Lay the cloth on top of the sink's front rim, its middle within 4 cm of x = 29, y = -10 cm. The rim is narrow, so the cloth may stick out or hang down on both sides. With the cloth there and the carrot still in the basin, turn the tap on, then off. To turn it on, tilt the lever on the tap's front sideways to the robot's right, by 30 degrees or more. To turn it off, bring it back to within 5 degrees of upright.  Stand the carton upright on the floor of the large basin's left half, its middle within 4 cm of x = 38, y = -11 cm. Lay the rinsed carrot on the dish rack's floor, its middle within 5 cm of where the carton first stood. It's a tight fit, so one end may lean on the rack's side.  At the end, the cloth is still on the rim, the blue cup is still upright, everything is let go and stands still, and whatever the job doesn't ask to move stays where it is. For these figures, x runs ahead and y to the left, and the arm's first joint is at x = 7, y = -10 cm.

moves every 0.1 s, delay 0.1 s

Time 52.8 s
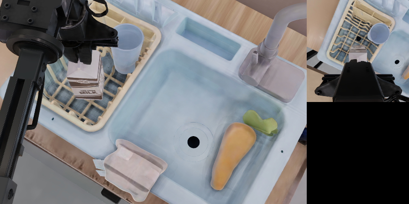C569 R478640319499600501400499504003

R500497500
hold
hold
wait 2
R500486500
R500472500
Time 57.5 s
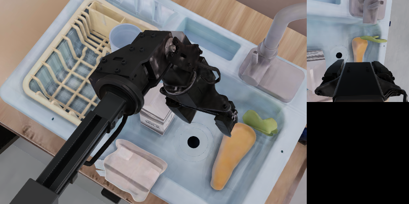C569 R520655301541589481421545541051

R514526490
R510518492
R505509496
R501503498
hold
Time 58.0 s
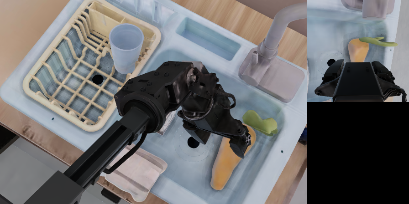C569 R525665298540589480421545542051

hold
R504504498
R506509497
R508514495
R509517494
R508514494
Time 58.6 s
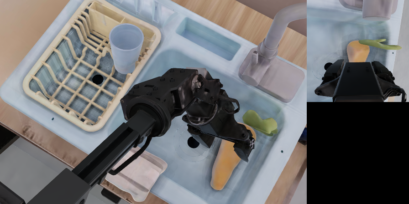C569 R527669297541589480421545541051

R505510496
R503507498499500499484
R501506499499500499484
R500503499499500500460
R500501500499499500464
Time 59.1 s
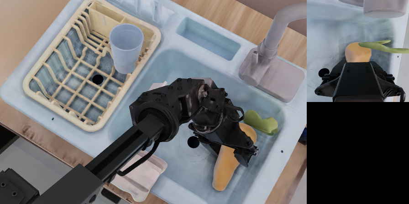C569 R529673296541589479422546542031

R500501500499499500475
R500500499499500500475
R500500499499500500475
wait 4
R496490502
R492479505
R489464508501497501490
R488451512503493501490
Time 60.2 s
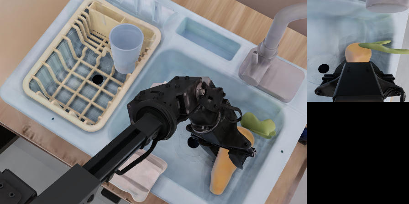C569 R528671295540588475421547539027

R489440512505487502490
R490436510506481505490
R472448515506478505490
R454463520505477505490
R438480525503476506490
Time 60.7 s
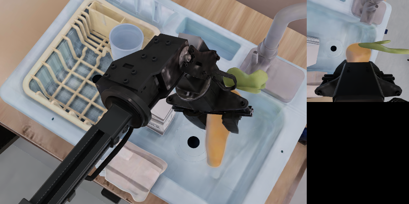C569 R519646300538592490410540516027

R432490528503478506490
R430495527502478506490
R429498525501477507490
R431504524500478507490
R434509524499478506490
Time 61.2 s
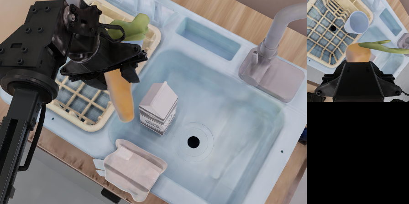C569 R487643313530595506407530480026

R459530518499483505490
R482550513499489504490
R497552505499496502490
R502548502
R504536502
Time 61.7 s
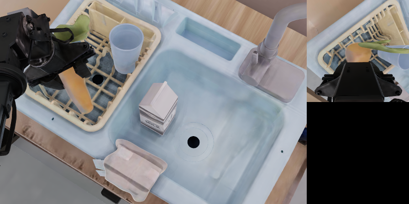C569 R473661321522597511412525460026

R504529501
R503517502
R500513499
R500504500
hold
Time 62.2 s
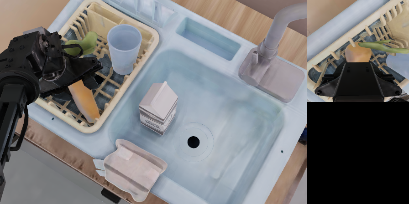C569 R474672321522597510411524460026

hold
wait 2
R500500501500500501521
R500500501500500501521
R500500500500500500516
hold
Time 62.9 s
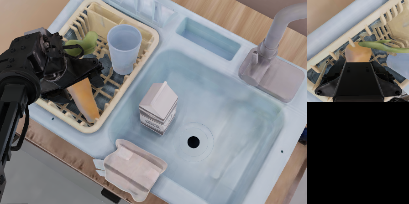C569 R475672321522597510411524461045

hold
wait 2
R497487499
R494473498
R494454499
R494438502
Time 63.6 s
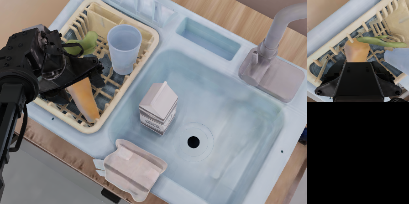C569 R475667320523597507411524461046

R496448502503499501500
R497464501
R498482500
R498493501
R497497500
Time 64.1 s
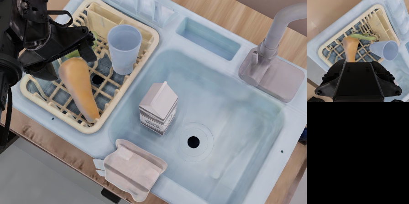C569 R474649321523597509411524462046

R498498499
R498498499
R498497500
R498498500
hold
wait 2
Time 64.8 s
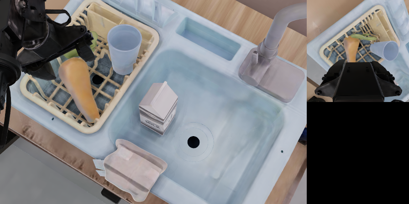C569 R473648321522597509411524461046

hold
hold
hold
hold
hold
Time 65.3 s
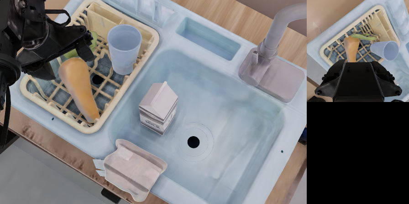C569 R473648320522597509411524461046

hold
hold
hold
hold
hold
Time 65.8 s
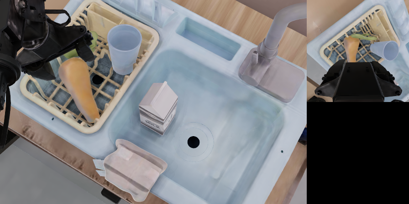C569 R473648320522597509411524461046

done
